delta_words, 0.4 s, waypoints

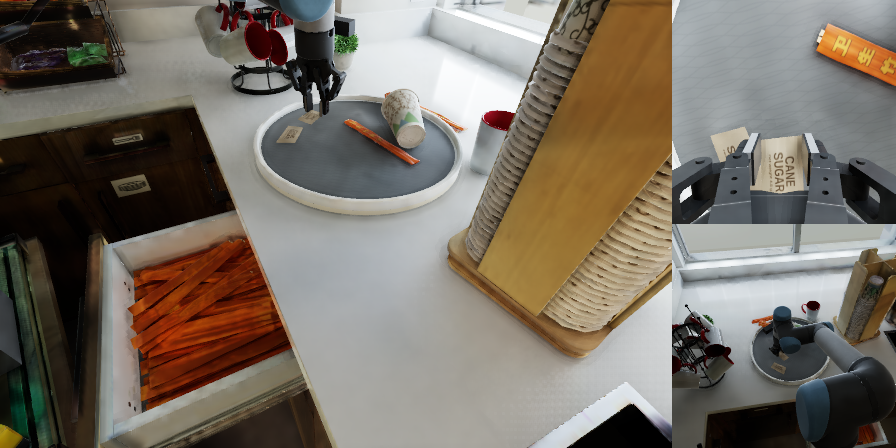R -36 317 706, 0 100 5, 86 2 -51, 30. Camera 405, 2 69 72, 100 -2 0

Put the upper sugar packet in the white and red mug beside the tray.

R right 39 up 41 near 11 tipaway 2 cw 8 tipright 5 close 1
